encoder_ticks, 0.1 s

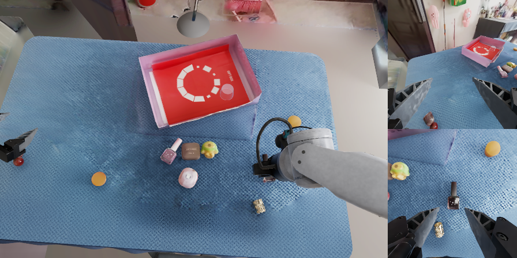R joints -9 -22 -24 -120 128 32 -51, 327 -220 74, 17 3 -98, 16 -99 0, 51. L joints 138 -42 -133 -112 -40 26 -37, 363 392 194, 76 -33 -56, -40 -92 0, 83. Camera 103 -28 841, 39 3 -92, 6 -100 0
1943,1802,1779,685,3505,2408,1468,51,3620,1569,536,778,1588,2348,1626,83

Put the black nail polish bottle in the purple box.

1919,1781,1770,712,3486,2380,1485,50,3620,1569,536,778,1588,2348,1626,83
